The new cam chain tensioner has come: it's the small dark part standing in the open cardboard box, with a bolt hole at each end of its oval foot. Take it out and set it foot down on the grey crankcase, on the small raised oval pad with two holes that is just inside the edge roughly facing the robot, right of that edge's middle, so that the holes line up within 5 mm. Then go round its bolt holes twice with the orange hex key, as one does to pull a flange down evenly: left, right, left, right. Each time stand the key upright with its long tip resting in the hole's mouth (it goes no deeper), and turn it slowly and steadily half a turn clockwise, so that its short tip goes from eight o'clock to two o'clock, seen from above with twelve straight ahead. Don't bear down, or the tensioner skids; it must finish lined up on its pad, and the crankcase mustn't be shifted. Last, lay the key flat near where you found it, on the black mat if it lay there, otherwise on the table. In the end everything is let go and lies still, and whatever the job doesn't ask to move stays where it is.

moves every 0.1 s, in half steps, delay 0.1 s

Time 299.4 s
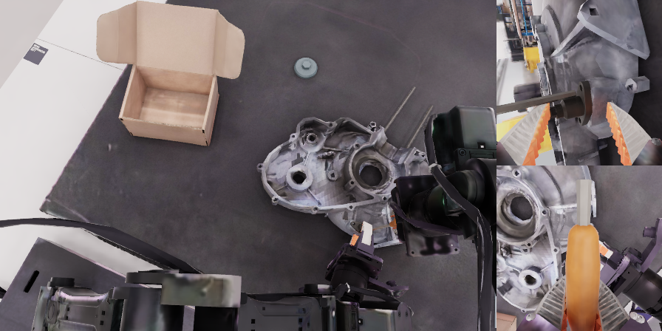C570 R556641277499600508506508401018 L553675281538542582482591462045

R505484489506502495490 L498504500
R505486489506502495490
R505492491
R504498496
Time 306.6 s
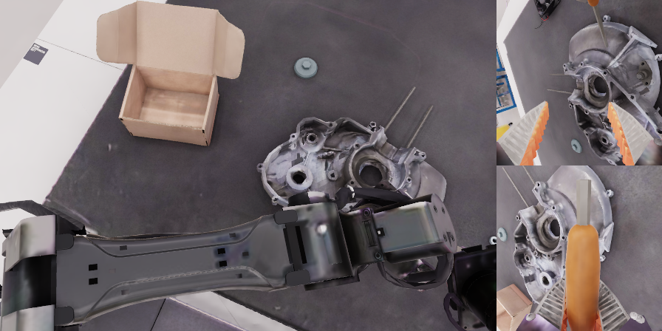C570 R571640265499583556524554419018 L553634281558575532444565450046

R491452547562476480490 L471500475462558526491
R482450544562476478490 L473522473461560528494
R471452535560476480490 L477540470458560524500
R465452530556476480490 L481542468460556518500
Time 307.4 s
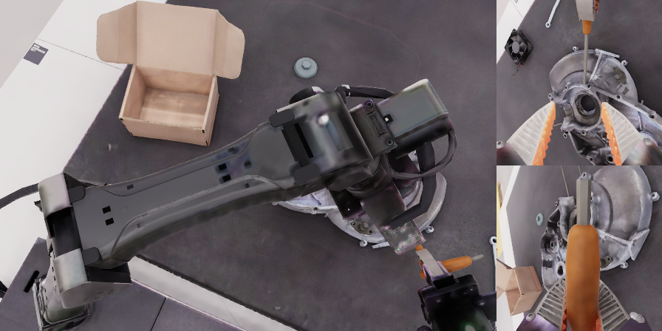C570 R563642264496561579542573446018 L550630282554583489420547461037

R478456524531488493490 L500528478482526502500
R480458524529490493490 L498528482484522502500
R480460522529490493490 L498524482484522502500
R480460522527490493490 L498522482484520502500
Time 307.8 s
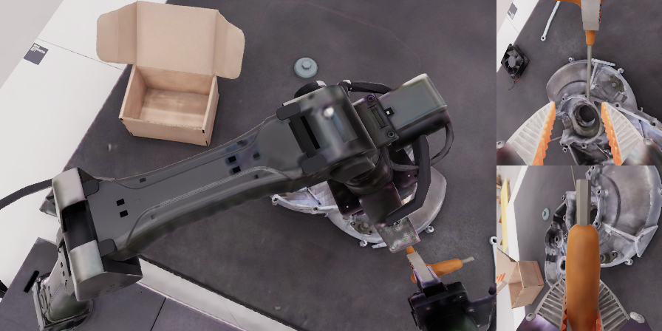C570 R560642263493558581545574451018 L551631281553582481418545466037

R482458522527492493490 L500522484484520502500
R488456525525494493490 L496522484486516503500
R495456527526496495490 L494522482488514503500
R499456528524498496490 L492520483488512503500
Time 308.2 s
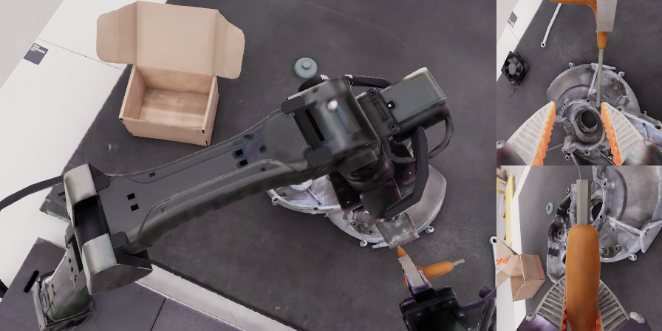C570 R558643262491556582547575454018 L552632281553581477417546468037

R501456526524498496490 L492518483488510503500
R501456526524498496490 L492518483488510503500
R501456526524498496490 L492520485490510505500
R499458526520498496490 L493520487490508505500
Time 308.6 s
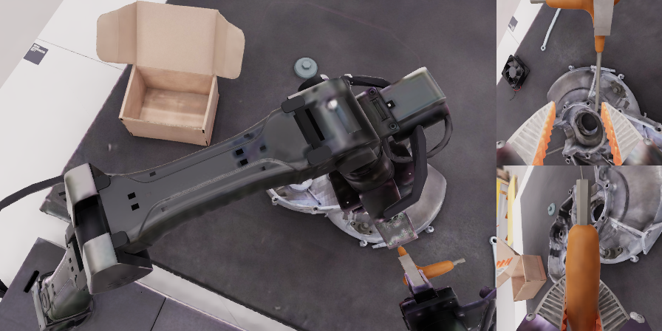C570 R558642262491555583548576455018 L552632281554581475417546469037

R498464520518498496490 L493520491492506505500
R500472516514500497490 L495514494496502504500
R503478514510502499490 L496508496
R503486508506502499490 L498506498
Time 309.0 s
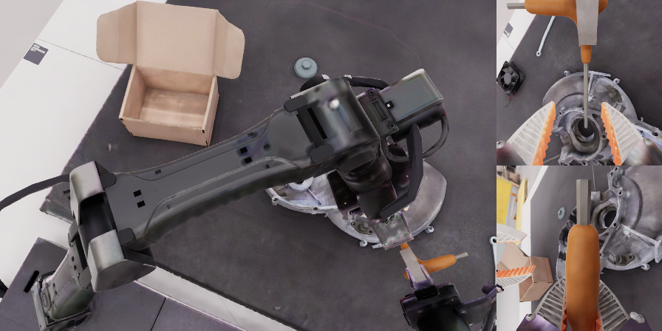C570 R557639265491549587550578461018 L551634279552580470415544470037

R504492504 L498504498
R502498502
hold
hold
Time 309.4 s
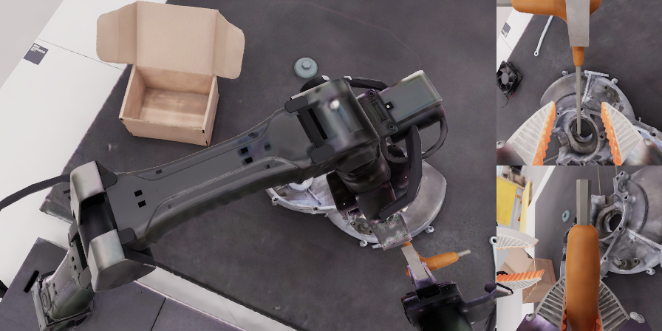C570 R557637265491547588550578463018 L551634279551581470415543470037

hold
hold
L512516495500498500494
L519530492500498500494
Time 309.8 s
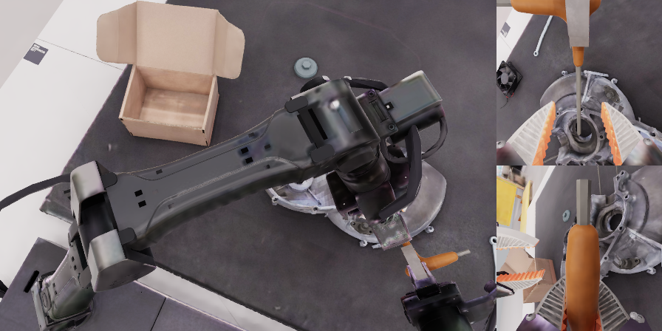C570 R557637265491547588550579463018 L551635279551581470415543470036

L525536491
L532524495
L536520494503496494495
L534518495503496494495
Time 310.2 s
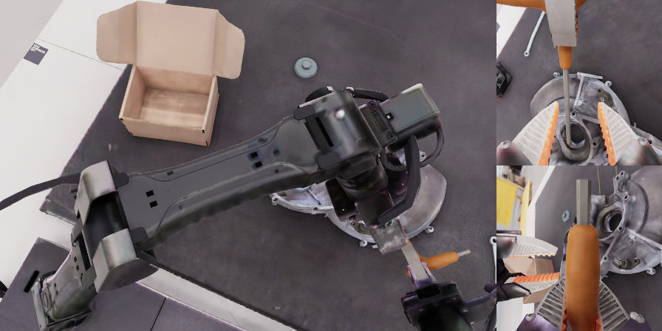C570 R557637265491547588550579463018 L551640278549582469413540469031

L532516497503496494500
L530516499503496494500
L530516499504496496500
L528516499504498496500
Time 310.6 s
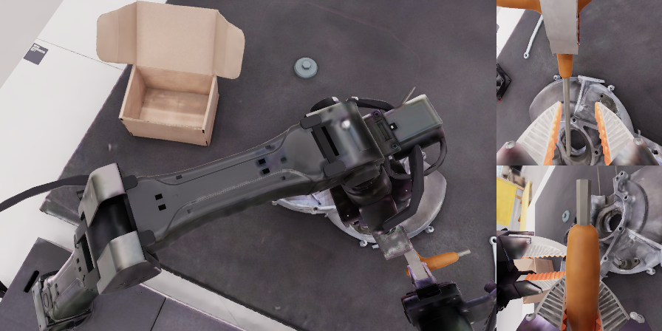C570 R557637265491547588550579463018 L554643277549581469414540469027

L530516497504498496500
L528508499505498493500
L524500500505498493500
L520498502505498493500
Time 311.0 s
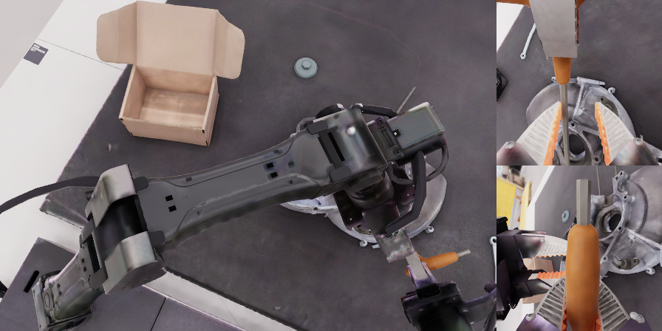C570 R557637265491547588550578463018 L555645276549582469414540469027

L518498502504496496500
L516500502504496496500
L516500502504496496500
L514498503504498496500
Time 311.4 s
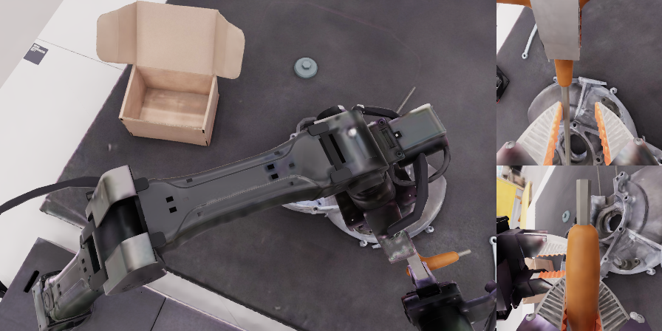C570 R557637265491547588550578463018 L556645276549581470414541469027

L510500501
L506502501
L502500502
L502496502
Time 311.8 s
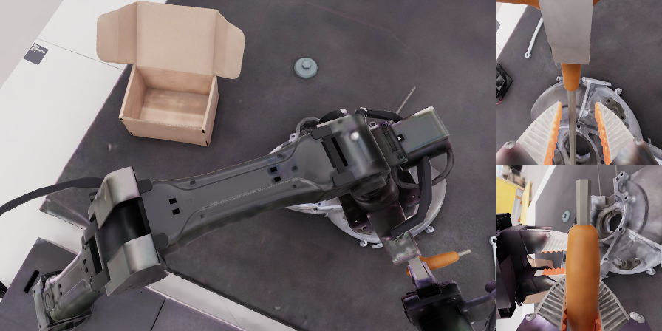C570 R557637265491547588550579463018 L557646276551581471415542469027

L500496500
L500496500
L500496500
hold
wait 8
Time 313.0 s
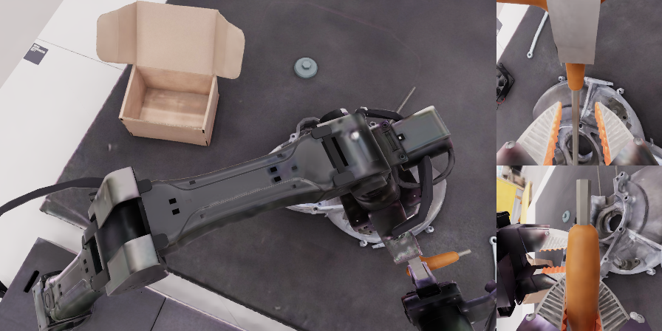C570 R557637265491547588550579463018 L558645276551581471415543469027

L498500498500500500473
L498500498500500500473
L498502498500500500491
hold
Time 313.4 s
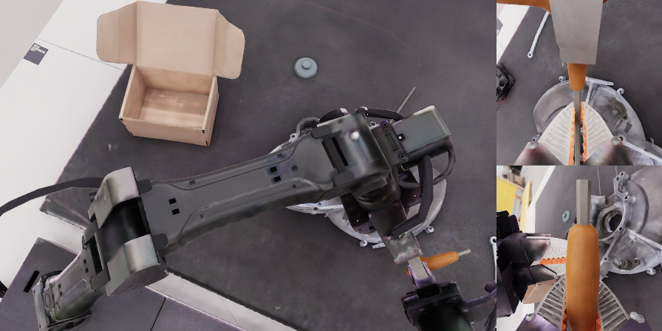C570 R557637265491547588550579463018 L558645276551581471415543469005

hold
hold
hold
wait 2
R502496502 L498496502
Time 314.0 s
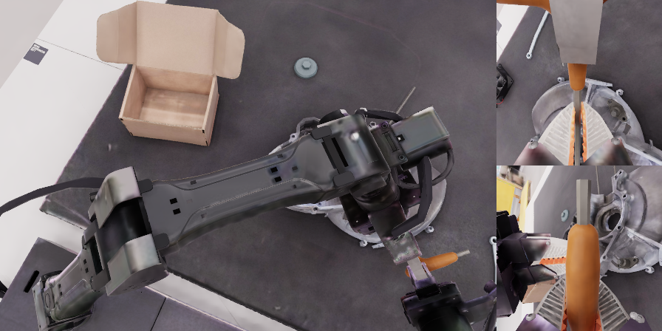C570 R557638265491548587549578462018 L558646276551581471415542468005

R502496502 L498496502
R502494502 L498496502
R502494502 L498494502
R502494502 L498494502
R502494502 L498494502
R502494502 L498494500
R502494502 L498494500
R502494502 L498494500
R500494502 L498494500
R500496502 L498494500
R500496502 L498496500
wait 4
R500498502502500500529
R500498502502500500529
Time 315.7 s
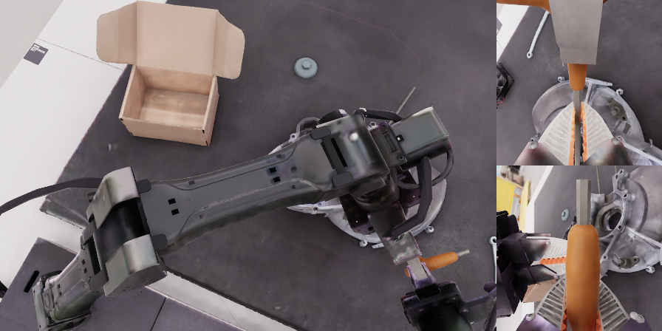C570 R557637265491548587549578462020 L557645276551581471415542468005

R500498500500500500524
R500508496 L502494498
R503500468 L504494496
R504488441 L504492496
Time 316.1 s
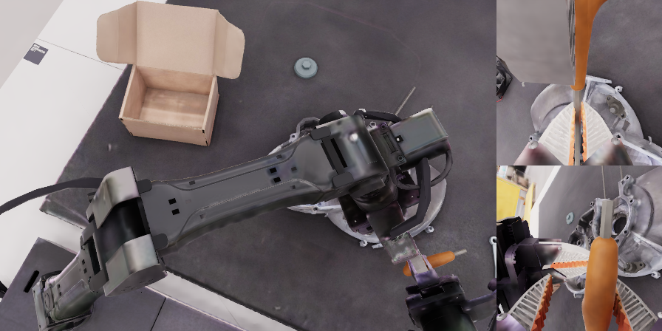C570 R557635266491545589550579465046 L557646277551582472415542469005

R506478417494500501500 L504492498
R499480408490494501500 L504492498
R488500423484490504500 L504494498
R481520448482488506500 L499498508492486503496
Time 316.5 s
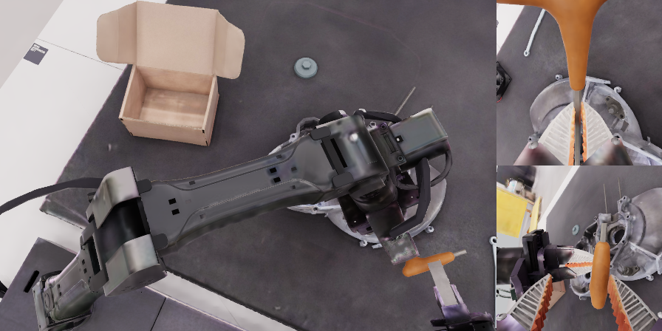C570 R561626258497539592550580467046 L557646276550582472415542469005

R473542471481486508500 L494502517487472507496
R476540482482488506500 L486506523483460510496
R483532488488490503500 L481508528481452512496
R485528489490492503500 L479508530481446514496
